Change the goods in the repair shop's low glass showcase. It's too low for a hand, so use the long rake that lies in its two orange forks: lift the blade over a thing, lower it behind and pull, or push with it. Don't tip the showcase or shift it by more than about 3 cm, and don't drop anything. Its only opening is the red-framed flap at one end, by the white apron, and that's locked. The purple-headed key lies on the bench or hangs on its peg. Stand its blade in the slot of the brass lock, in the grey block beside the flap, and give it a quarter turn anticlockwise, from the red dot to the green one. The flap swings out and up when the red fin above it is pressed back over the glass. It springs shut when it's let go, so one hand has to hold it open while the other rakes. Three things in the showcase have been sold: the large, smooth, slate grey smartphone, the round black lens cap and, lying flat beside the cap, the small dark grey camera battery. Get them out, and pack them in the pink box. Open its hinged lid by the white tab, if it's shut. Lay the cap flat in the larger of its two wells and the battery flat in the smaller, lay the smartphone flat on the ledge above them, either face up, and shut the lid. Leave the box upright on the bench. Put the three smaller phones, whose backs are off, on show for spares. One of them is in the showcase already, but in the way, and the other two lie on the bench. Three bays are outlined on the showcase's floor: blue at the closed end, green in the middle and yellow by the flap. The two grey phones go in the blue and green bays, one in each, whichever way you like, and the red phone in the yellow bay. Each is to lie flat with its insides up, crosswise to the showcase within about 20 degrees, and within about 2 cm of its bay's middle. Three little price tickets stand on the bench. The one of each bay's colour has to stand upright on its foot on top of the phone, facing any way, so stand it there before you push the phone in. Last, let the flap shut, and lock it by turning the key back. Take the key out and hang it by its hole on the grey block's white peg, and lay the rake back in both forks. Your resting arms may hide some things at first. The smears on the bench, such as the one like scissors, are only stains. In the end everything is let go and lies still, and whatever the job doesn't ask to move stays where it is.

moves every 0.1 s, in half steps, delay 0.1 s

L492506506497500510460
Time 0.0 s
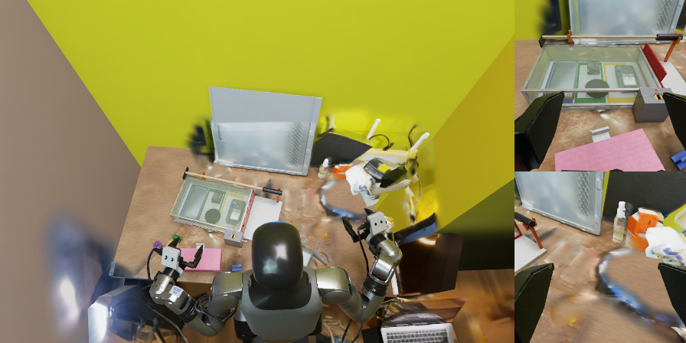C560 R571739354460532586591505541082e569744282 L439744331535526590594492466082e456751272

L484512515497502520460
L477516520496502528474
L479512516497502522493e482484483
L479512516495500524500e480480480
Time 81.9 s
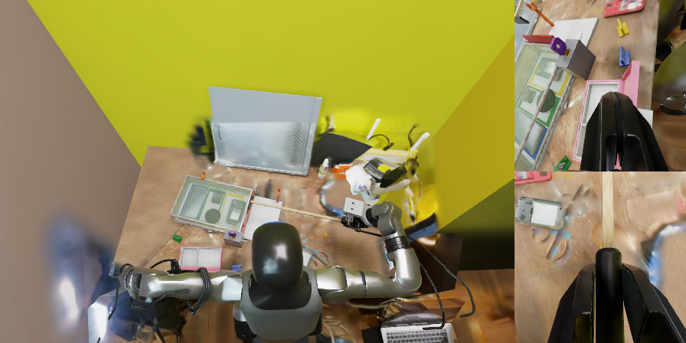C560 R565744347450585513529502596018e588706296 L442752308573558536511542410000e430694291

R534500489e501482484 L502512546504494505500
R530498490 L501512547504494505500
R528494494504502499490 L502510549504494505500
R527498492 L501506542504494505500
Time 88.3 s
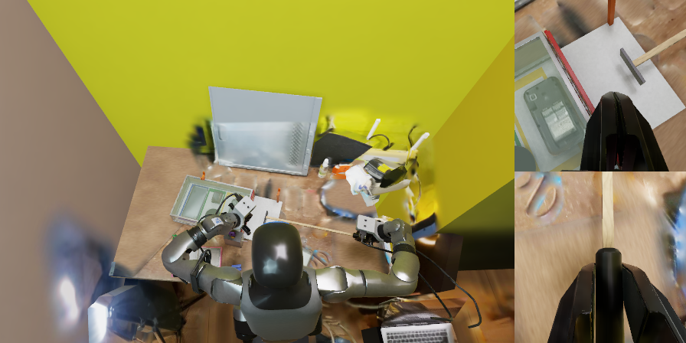C560 R578766342449585513527501596018e588710297 L487762360549574546569499428000e433720314

R510496497 L516484515504500495500
R509498498 L516484515504500495500
R509496498 L516484515505500496500
R510496500 L518482514506500495500
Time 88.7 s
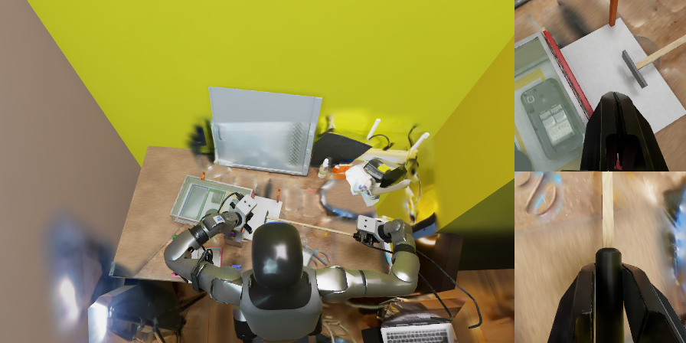C560 R579766342449585513527501596018e588710297 L488763362549574546570498429000e434722316

R509498498 L518482514506500495500
R510498497 L516482515506500495500
R509498498 L518482517505500496500
R509498498 L516480515505500496500
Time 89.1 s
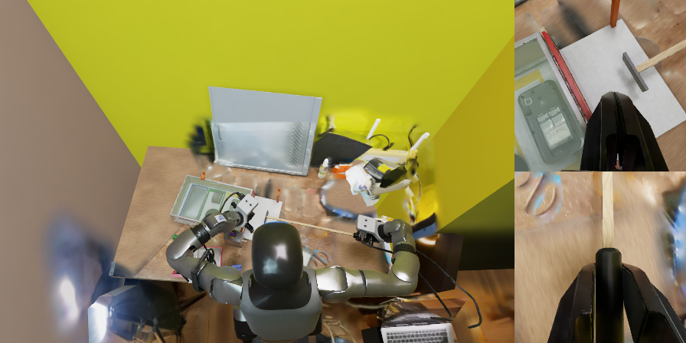C560 R579766342449585513527501596018e588710297 L489764362548575546571497430000e435723317

R509498498 L516480511505502496500
R509498498 L513480508506502495500
R509498498 L514478509506504495500
R508498497 L514476509506504495500
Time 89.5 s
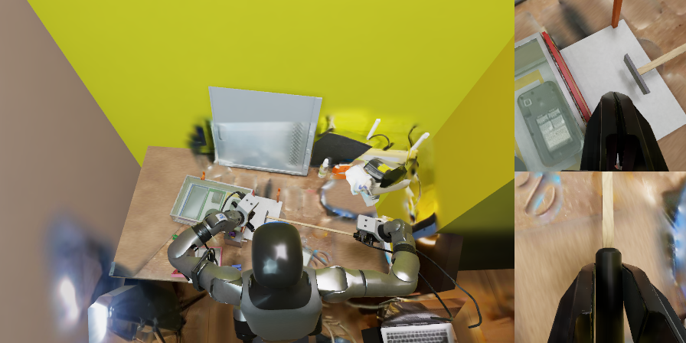C560 R579766342449585513527501596018e588710297 L489764363547575546572497431000e436723318

R508498497 L513476510506504495500
R509496498 L513476508509504496500
R507496502 L512476509509504496500
R506496501 L513476508509504496500
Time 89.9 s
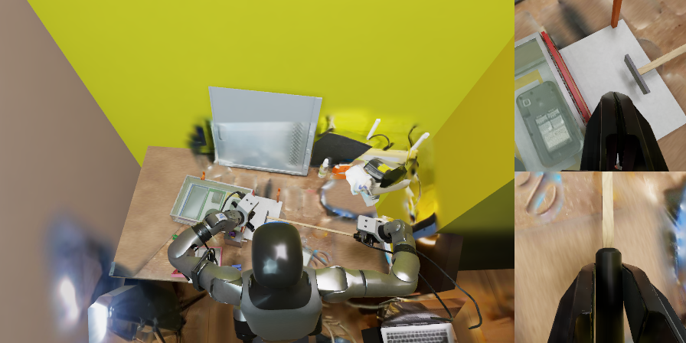C560 R579766342449585513528502596018e588710297 L489764363548575546572496431000e436723318

R507496500 L513476510509502496500
R507496500 L514476509508502497500
R507496500 L514476509506504495500
R506496501 L514476509506504495500
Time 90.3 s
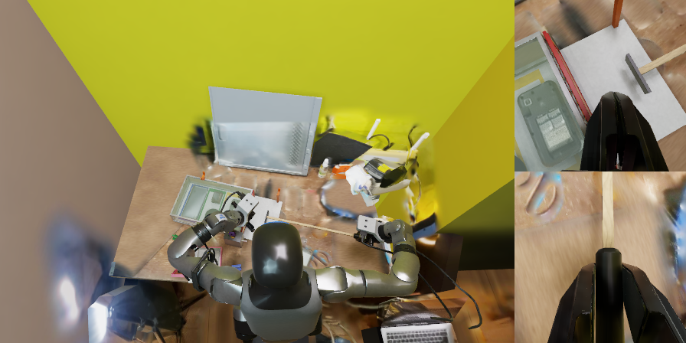C560 R579766342449585513528502596018e588710297 L489764363547575546572497431000e436723318

R506496501 L513476508506504495500
R506496501 L512476509508504497500
R507496500 L512476509508504497500
R508496501 L512476509508504497500
R507496500 L512476509508502497500
R506496501 L512476509508502497500
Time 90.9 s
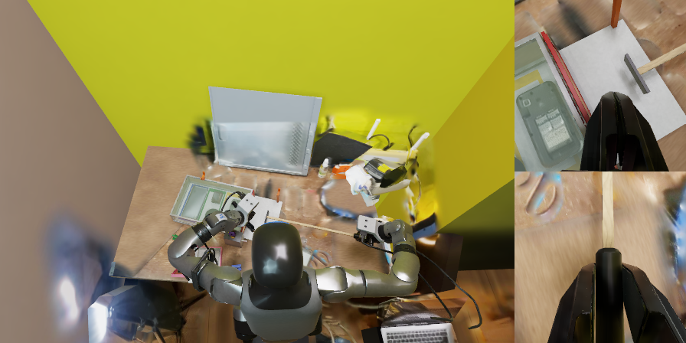C560 R579766342449585513528502596018e588710297 L489764363548575546572497431000e436723318

R506496501 L512480506506502495500
R506496501 L512482506506504495500
R507496500 L512482506506504495500
R507496500 L510482507505502496500
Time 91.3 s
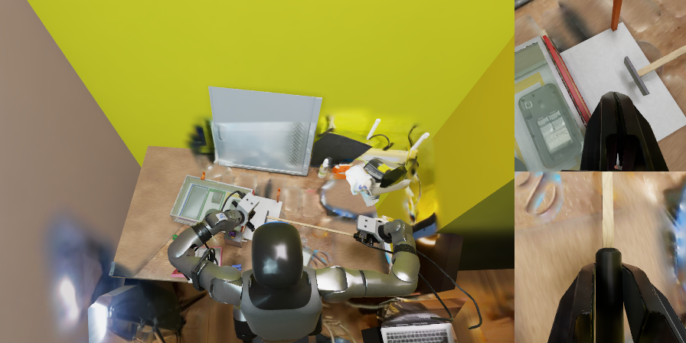C560 R579766342449585513528502596018e588710297 L490763364548575546572497430000e436723318

R507496500 L508484507505502496500
R506496501 L509484506505502496500
R506496501 L508484507505502496500
R506496501 L508484507505500496500
R507496500 L508484507505500496500
R507496500 L503494510508500497500
R506496501 L498506511506502495500
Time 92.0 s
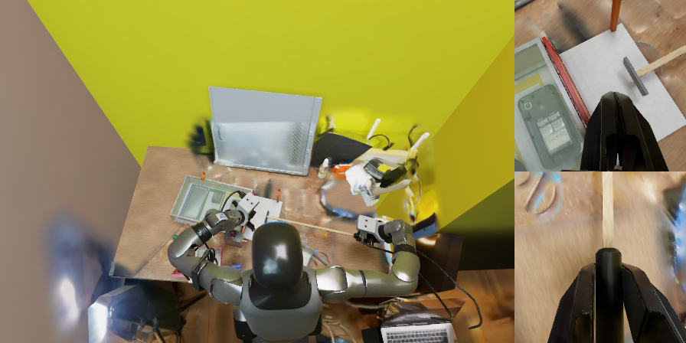C560 R579766342449585513528501596018e588710297 L490763364548574546572497430000e436723318

R506498501 L495512514508502497500
R506498501 L492512516508502497500
R506498501 L489502516508502497500
R504498499 L485494516508500497500
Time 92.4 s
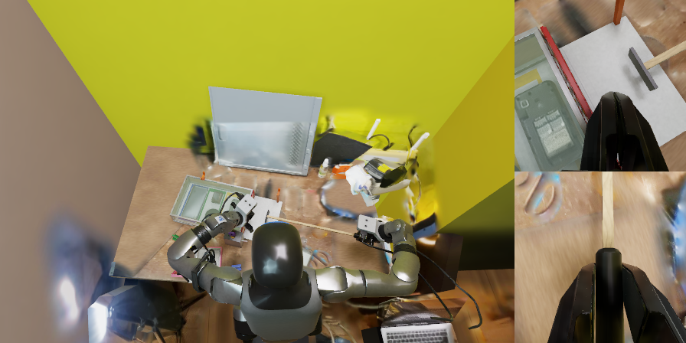C560 R579766342449585514528501596018e588710297 L488767364549574546571496430000e436724316

R504498499 L476492515
R504498499 L478492514
R504498499 L482492513
R504498499 L485490514
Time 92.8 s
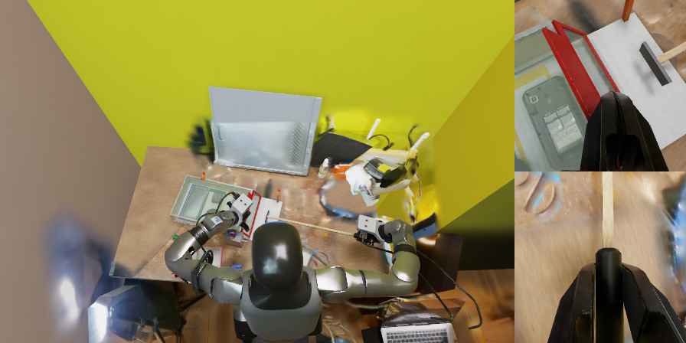C560 R579766342449585514528501596018e588710297 L485768365550573547571496430000e434723315

R504498499 L485490514
R504498499 L490490513
R504498499 L491490512
L491492512
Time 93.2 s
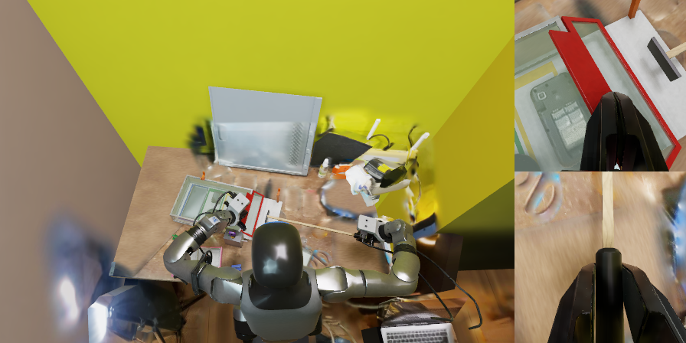C560 R579766342449585514528501596018e588710297 L482768366551572547571496430000e433723314

L490492510
R504498499 L490494510
R503498500 L490494510
L490494510
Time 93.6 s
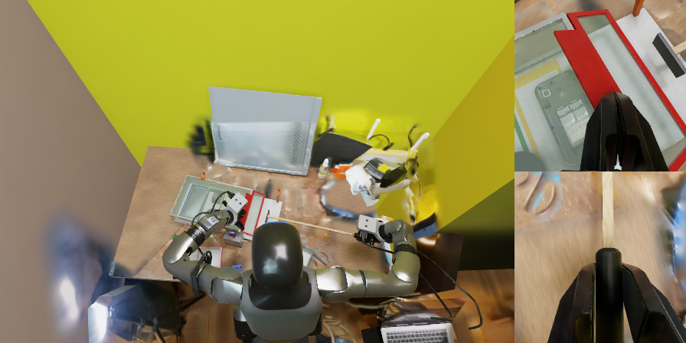C560 R580765342450585514528501596018e588710297 L481769367551572547571496430000e433723313

L493492510
L492496509
L492498509
L490500510
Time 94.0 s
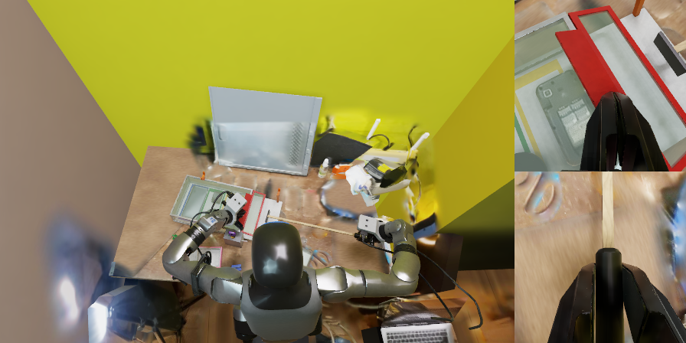C560 R580765342450585514528501596018e588709297 L480769367552572547571495429000e433722313

L490500510
L492502509
L495502506
L495504506
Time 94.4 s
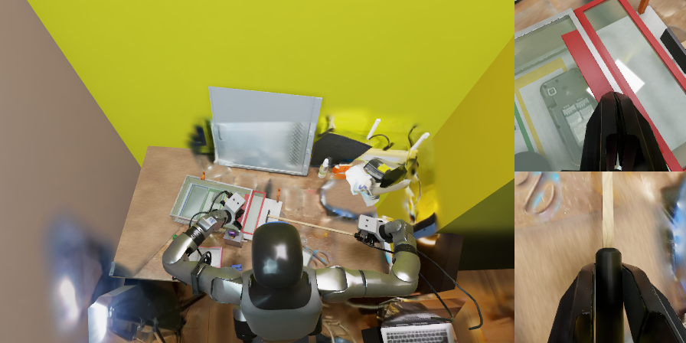C560 R580765342450585514529501596018e588709297 L479770368551571548571496430000e433723313

L495504504
L496504501
L496504501
L497504500
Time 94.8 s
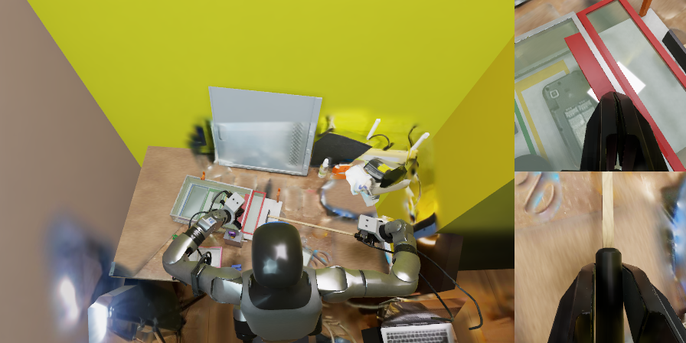C560 R580765342450585514529501596018e588709297 L479770368552570549571497429000e433723312

L496504501
L496504501
L497504500
L497504500
L497504500
R484506505501498502490 L496504501
R467512512 L497504500
R452518516501496504490 L497504500
R450522513499496506490 L497504500
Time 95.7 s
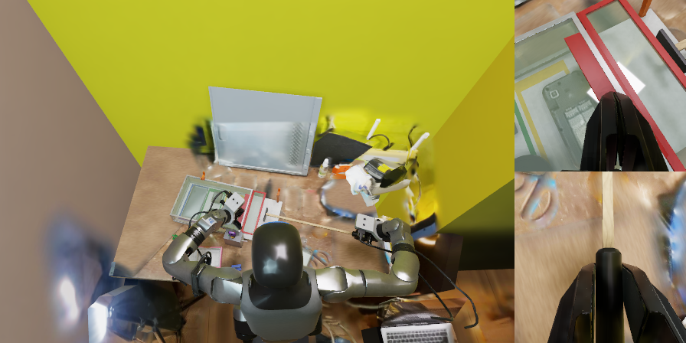C560 R578765343449585515529500596018e588710297 L479770368552570549571496429000e433723312

R450522513499496506490 L497504500
R451520515501496504490 L497504500
R466516508 L497504500
R470514507 L497504500
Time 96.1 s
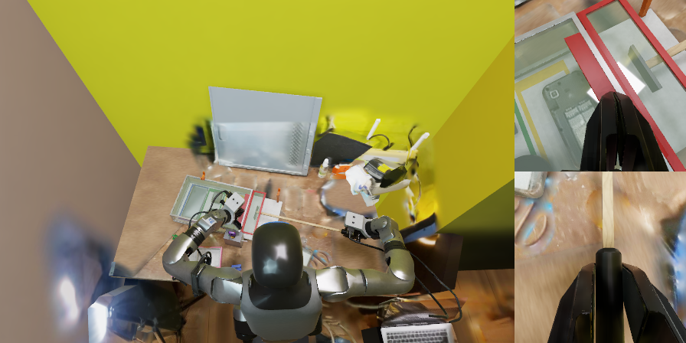C560 R569769347446583515527500596018e588713299 L479770368552570549571497429000e433723312

R470512507498498501490 L497504500
R464512509500496503490 L497504500
R478510504 L497504500
R481508504 L497504500
